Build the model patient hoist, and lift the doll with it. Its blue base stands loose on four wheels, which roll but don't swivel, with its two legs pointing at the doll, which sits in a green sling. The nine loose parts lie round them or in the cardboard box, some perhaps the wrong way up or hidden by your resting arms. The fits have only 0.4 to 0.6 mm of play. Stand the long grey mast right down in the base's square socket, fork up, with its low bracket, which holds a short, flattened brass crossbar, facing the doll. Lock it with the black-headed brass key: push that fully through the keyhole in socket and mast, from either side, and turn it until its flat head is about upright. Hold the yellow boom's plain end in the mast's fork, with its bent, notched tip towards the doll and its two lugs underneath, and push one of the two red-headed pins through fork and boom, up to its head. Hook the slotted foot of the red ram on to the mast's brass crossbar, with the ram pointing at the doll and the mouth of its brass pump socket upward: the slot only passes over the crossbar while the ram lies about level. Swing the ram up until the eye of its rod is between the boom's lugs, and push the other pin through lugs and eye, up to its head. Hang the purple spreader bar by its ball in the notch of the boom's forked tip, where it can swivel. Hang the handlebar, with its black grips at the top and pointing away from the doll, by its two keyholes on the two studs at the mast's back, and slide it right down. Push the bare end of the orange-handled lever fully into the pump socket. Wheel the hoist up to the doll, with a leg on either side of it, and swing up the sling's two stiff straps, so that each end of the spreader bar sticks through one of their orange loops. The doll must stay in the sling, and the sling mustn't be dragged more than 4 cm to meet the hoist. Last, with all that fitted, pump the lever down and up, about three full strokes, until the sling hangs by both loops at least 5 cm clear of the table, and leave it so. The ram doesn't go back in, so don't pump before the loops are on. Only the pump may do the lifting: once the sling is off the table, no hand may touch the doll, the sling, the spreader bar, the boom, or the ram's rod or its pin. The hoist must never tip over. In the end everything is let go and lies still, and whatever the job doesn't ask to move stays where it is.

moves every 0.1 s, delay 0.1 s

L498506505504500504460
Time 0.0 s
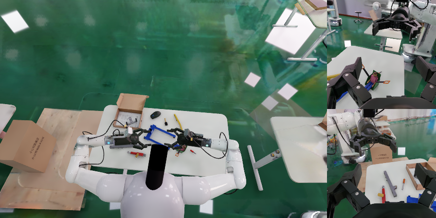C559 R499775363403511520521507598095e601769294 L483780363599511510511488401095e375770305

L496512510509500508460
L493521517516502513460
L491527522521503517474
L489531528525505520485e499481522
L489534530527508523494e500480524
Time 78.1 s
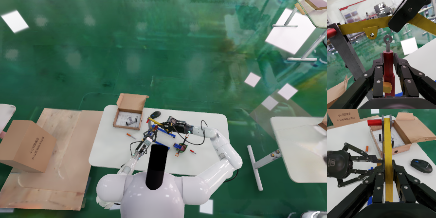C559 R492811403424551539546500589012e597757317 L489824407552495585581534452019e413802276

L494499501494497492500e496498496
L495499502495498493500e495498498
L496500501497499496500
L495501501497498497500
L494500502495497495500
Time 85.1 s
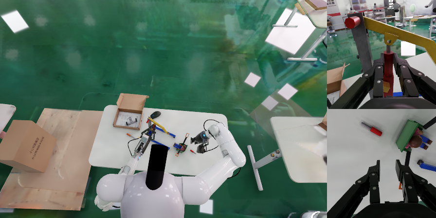C559 R563851380482597515402482500030e599749319 L484823409545498589589512455018e412802273

R504511493500469486500e489490517
R493505498500471490500
R487504497498473493500
R485506494497474494500
R485506494497475494500
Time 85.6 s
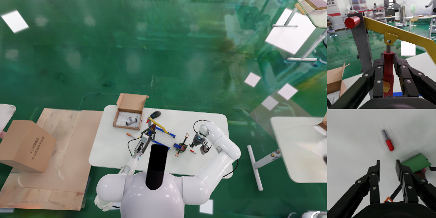C559 R564856375497600506414500449030e593747327 L484823409545498589589512455018e412802273

R487510494498476494500e485492517
R489513495498476494500e486492515
R495512502500485497500
R501514506502493499500
R505510502
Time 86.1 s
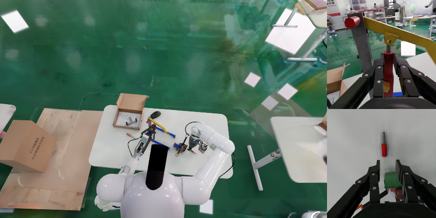C559 R560863373504600503438505422030e587746333 L484823409545498589589512455018e412802273

R503504499
hold
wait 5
R500509501
R500516502500499499500
R500516500
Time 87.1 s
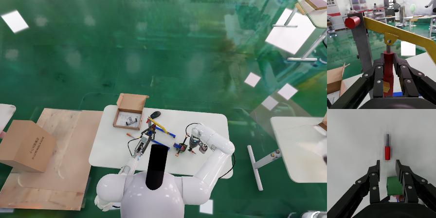C559 R562866373505600504439506421030e587748332 L484823409545498589589512455018e412802273

R498513500
R499512500
R499510500499499500500
R499508500
R498507500
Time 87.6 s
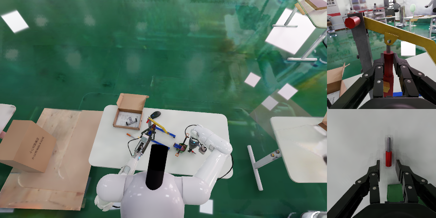C559 R562872374506600503440506420030e585752332 L484823409545498589589512455018e412802273

R499508499
R500508500
R499506500
R499503500500500500471
R499501500500500500471
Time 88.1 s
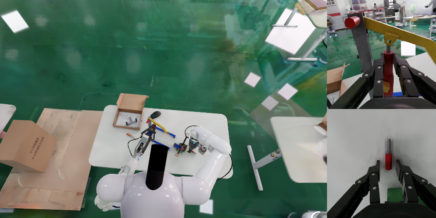C559 R562875373505600503440505420025e585753332 L484823409545498589589512455018e412802273

R500501502501500500482
R500501501500500500490
R500501500500500500490
R500501500500500500490
hold
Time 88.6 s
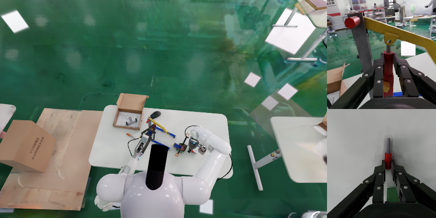C559 R562875374505600503440506420011e585753333 L484823409545498589589512455018e412802273

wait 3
R500487500
R499474500
R498457504499498500490
R496448506498497501490
R488449512497495503490
R482455515496494504490
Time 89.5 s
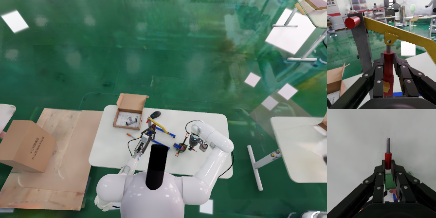C559 R561859374504600500444502417011e585744335 L484823409545498589589512455018e412802273

R469463524499503508490e485470514
R460468530502512512490e491474509
R457469537505518516490
R458471537504521518490
R461475535502523519490
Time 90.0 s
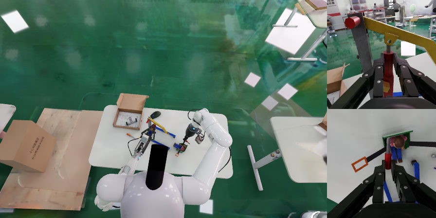C559 R544843387484599502432491427011e581735339 L484823409545498589589512455018e412802273

R461476534501524520490
R461478532500524521490
R463480531498524522490
R466482529497523521490
R468484526496521520490
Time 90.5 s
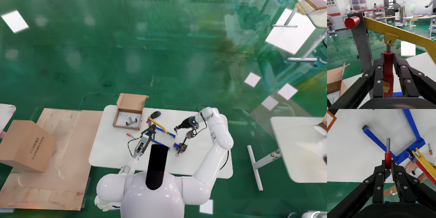C559 R524831405453587517416462461011e582738338 L484823409545498589589512455018e412802273

R470485522495517519490
R474487520495515517490
R471487519495515517490
R470487518494514518490
R471487518493514519490
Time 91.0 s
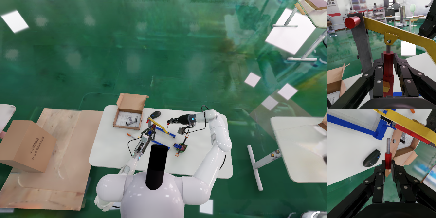C559 R510823417434570529426434491011e582745337 L484823409545498589589512455018e412802273

R467485519491515521490
R465485515491514521490
R465487511490513520490
R472491501493508515490
R479494494496503510490
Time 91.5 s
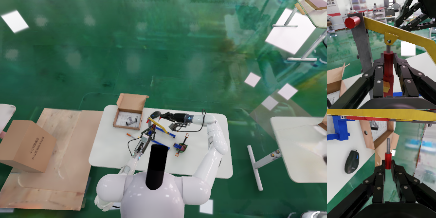C559 R494816425422549538454413518011e580755335 L484823409545498589589512455018e412802273

R491497495498501505490
R498499499
R500497501
R499497501
R499497501
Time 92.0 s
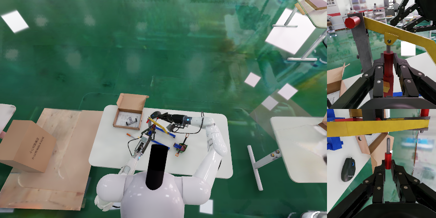C559 R491816424420545538460411521011e580758334 L484823409545498589589512455018e412802273

R499497500
R499497499
R499498500
hold
hold
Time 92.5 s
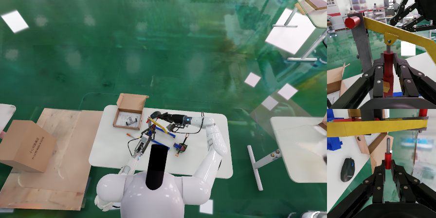C559 R490815424419545538460411521011e580758334 L484823409545498589589512455018e412802273

hold
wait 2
R499498498499500499490
R499497496499499498490
R501498496
R501501496
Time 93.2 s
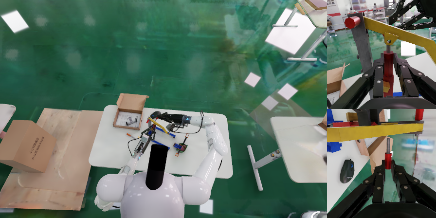C559 R489814423419546537459411521011e580757334 L484823409545498589589512455018e412802273

R502503498
R504505499
R503504500
R503504500
R503504500
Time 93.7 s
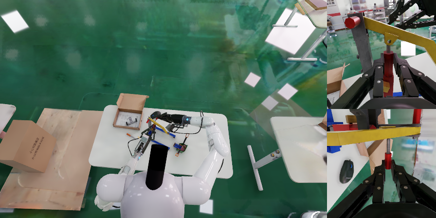C559 R489813422419546537459411520011e582757333 L484823409545498589589512455018e412802273

R503504500
R502503500
R501502500
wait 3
R500501499
R501501499501501499490
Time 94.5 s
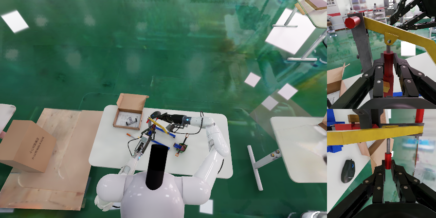C559 R489814422420546537459411521011e582757333 L484823409545498589589512455018e412802273

hold
hold
hold
R498499498
R498499498
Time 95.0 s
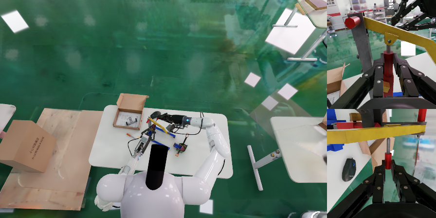C559 R490814422420547538458412521011e583757332 L484823409545498589589512455018e412802273

hold
hold
R499500499
R498500497
R498501495
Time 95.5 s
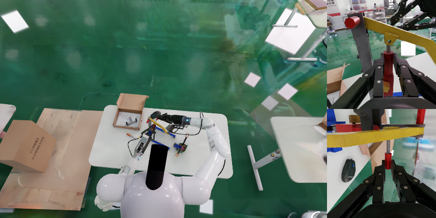C559 R489814421420547538458412521011e584758331 L484823409545498589589512455018e412802273

R498501494
R497500493
R497500494
R498500495
R498500495
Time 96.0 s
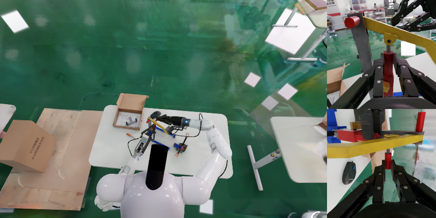C559 R488814418420547538458412521011e586758329 L484823409545498589589512455018e412802273

R498500494
R498500495
R498500495
R497500494
R498500495
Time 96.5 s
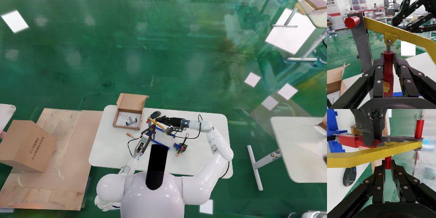C559 R487814416420547538458412521011e587758327 L484823409545498589589512455018e412802273

R499500498
R499500498
R499500498
R499500498
R499500498
R499500498
R499500498
R499500498
R499500499500499501514
R499500499500499501514
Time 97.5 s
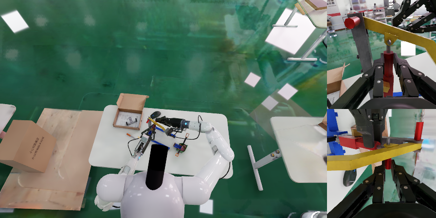C559 R487814415421547539458412520012e588758327 L484823409545498589589512455018e412802273

R498500499499500500511
R499499502
R501498504
R502498503
hold
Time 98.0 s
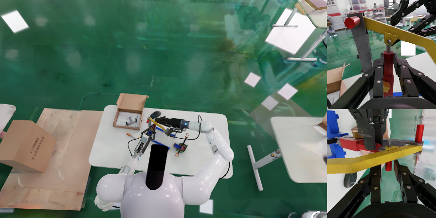C559 R486815414420547538458412521024e588758326 L484823409545498589589512455018e412802273

R510494496501499500500
R520489491502499499500
R530488487504497495500
R533488485506494492500
R536490484511490486509
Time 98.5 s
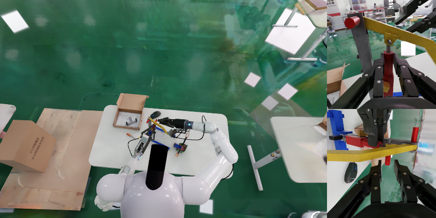C559 R493811410420549536453413515024e593755324 L484823409545498589589512455018e412802273

R536493482515486482509
R534498480518480478506
R531502479519477475500
R521509477517474475500
R515516476516472476500
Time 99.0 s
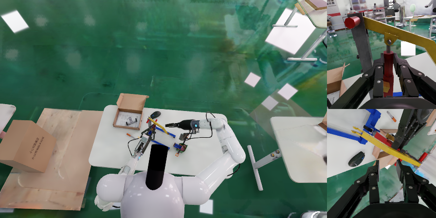C559 R509810399431567527427438471032e597744323 L484823409545498589589512455018e412802273

R505524473514469478500
R499528470512468480500
R495531470509468483500
R493533470508468484500
R490536470507468486500
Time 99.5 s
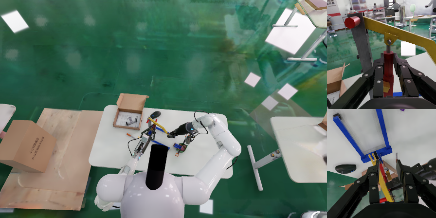C559 R512824385449585511443475422032e591739331 L484823409545498589589512455018e412802273

R487536469507466487500
R486540468506465488500
R485541467505464489500
R485543467505465491500
R485543467505465492500
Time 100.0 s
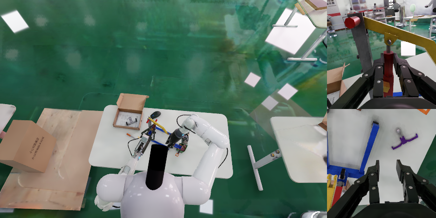C559 R506843371468595496497495400032e577743341 L484823409545498589589512455018e412802273

R486543470504469493500
R485541475503472495500e469514510
R488533482502482497500e477511506
R490523490501491499500
R495512495500496499500
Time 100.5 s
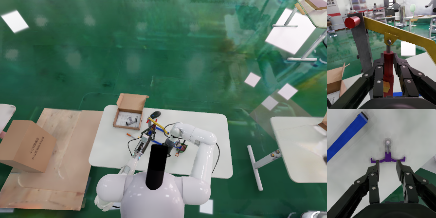C559 R501862359481598490542499409032e565749345 L484823409545498589589512455018e412802273

R498505497
hold
R501502499
R502501499
R502501499
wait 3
R499510498
R499517498501500500500
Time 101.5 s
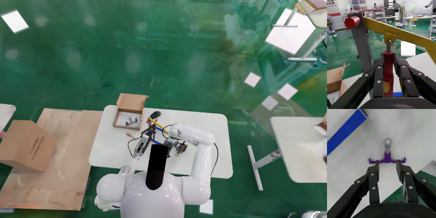C559 R500865359482598489544498410032e563751345 L484823409545498589589512455018e412802273

R497516497
R496512497
R496511499
R497510499
R497507499
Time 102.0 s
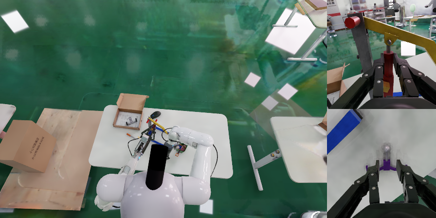C559 R499872358482598490543499410032e562756344 L484823409545498589589512455018e412802273

R497506500
R496507500
R496507500
R497506499
R498503500500500501474
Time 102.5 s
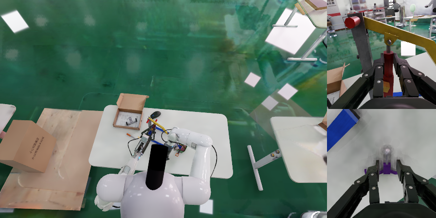C559 R499875357482598490543499410032e561758344 L484823409545498589589512455018e412802273

R498501500500500500474
R498500501501500500483
R499500502501500500494
R500501502500500501494
R500501501500500501494
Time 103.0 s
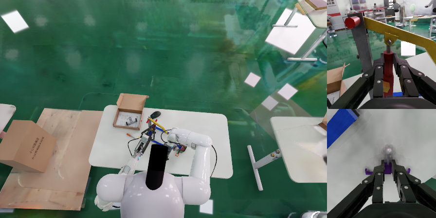C559 R498875357482598490544499410014e561758344 L484823409545498589589512455018e412802273

hold
hold
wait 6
R501486502499505500490
R502471503497510500490
R504461508493522501490
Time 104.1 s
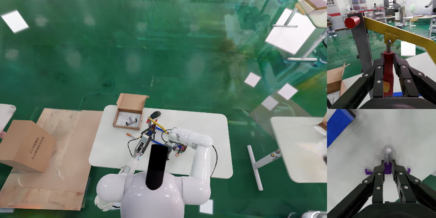C559 R498872356481598489539497408014e562757344 L484823409545498589589512455018e412802273

R507461510490534502490
R510468510488539502490
R511474510487539503490
R511478509486539503490
R511481509486539503490
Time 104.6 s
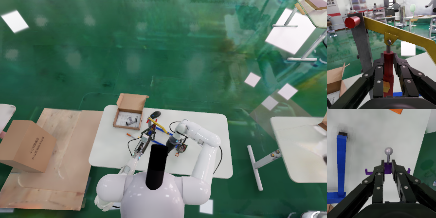C559 R502857359469594484478477405014e571750342 L484823409545498589589512455018e412802273

R510483509485538503490
R510485510484538503490
R510486509483538503490
R509487507482537504490
R509488507481537505490
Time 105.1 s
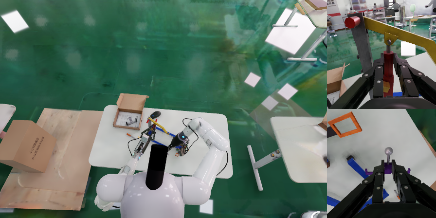C559 R506849363453587485427452452014e581749336 L484823409545498589589512455018e412802273

R510489507480537505490
R510490508479536506490
R510490509478535506490
R510490509477534507490
R509489509478534508490
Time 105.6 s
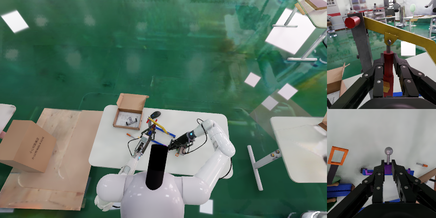C559 R510843366436576491425440526014e589751330 L484823409545498589589512455018e412802273

R509490509477534509490
R511491511477533510490
R511491512476532512490
R510491512476532514490
R509493513477530515490
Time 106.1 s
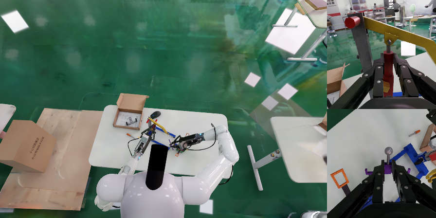C559 R514838372421561505470455584014e594756322 L484823409545498589589512455018e412802273

R511495513479528515490
R510498519482530518490
R511501525485531520490
R508509527488530519490
R499509530492527518490
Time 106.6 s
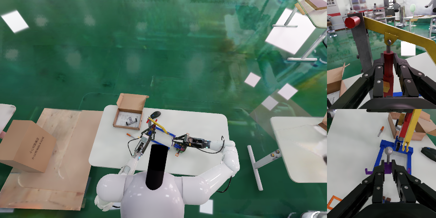C559 R518835383414538534530485594014e596767310 L484823409545498589589512455018e412802273

R491508521495517512490
R485507513496508506490
R488500509499503503490
R496498505
R500499502
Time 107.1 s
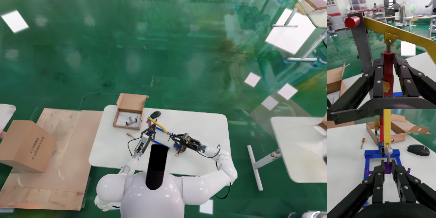C559 R514837391418528549551498586014e594776302 L484823409545498589589512455018e412802273

R501498503
R502498503
R501498503
R500497502
R500499502
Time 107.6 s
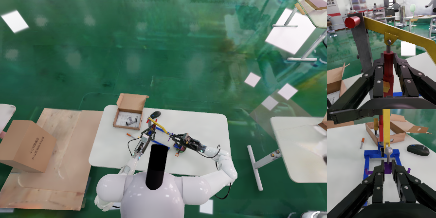C559 R514837392418528550551498586014e594776302 L484823409545498589589512455018e412802273

R500499501
hold
hold
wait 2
R498499502
R496498503499500501490
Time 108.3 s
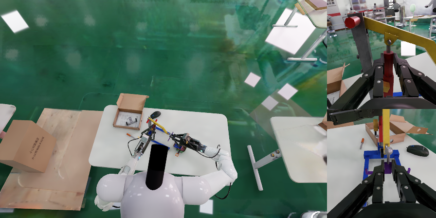C559 R514837392418528550551497586014e594776302 L484823409545498589589512455018e412802273

R496499502
R494500501
R491500501
R492500501
R492501501
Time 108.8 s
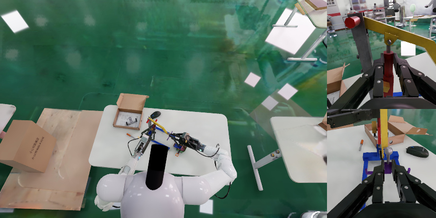C559 R513836394418528550552498585014e593776303 L484823409545498589589512455018e412802273

R491501502
R490500501
R500500500500500500490
R500500500 L503499499
L503499499
